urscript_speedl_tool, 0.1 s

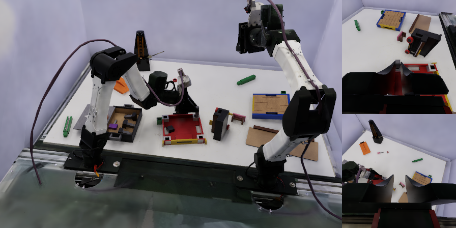R 260 517 1016, -27 37 89, 96 -1 29, 34. L 105 794 1012, 98 19 6, 6 -1 -100, 13. Camera 863, 0 63 77, 100 0 0

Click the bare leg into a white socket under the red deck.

speedl(in_tool([0.000, 0.000, 0.000, 0.00, 0.00, 0.00]), a=5) # right
rq_move(158) # right
speedl(in_tool([0.000, 0.000, 0.000, 0.00, 0.00, 0.00]), a=5) # left
rq_move(255) # left
